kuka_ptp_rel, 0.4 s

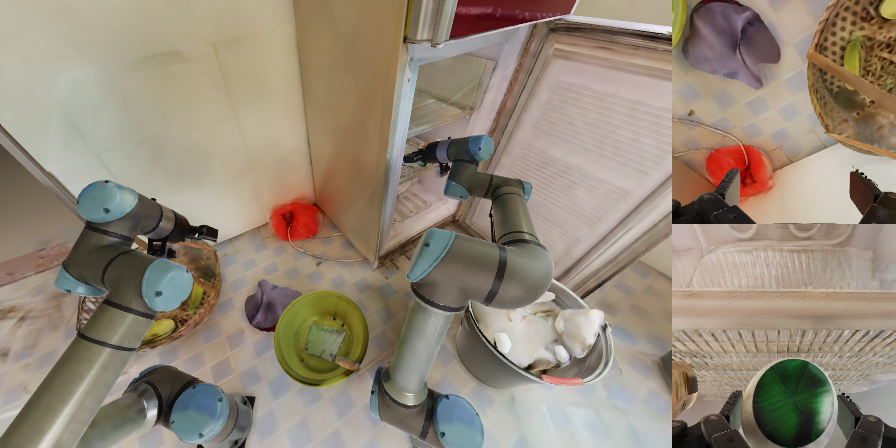R joints 69 -66 75 -144 -44 -36, 828 -286 423, 71 50 -50, -57 82 0, 76. L joints 73 -126 112 -103 -81 -16, 375 380 421, 48 3 -88, -4 100 1, 88. Camera -86 -47 967, 69 5 -72, 4 -100 -2

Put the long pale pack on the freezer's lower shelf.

R: PTP_REL {A1 -3.40, A2 -4.93, A3 4.55, A4 3.12, A5 2.30, A6 -3.71}
R: GRIP(76.4)
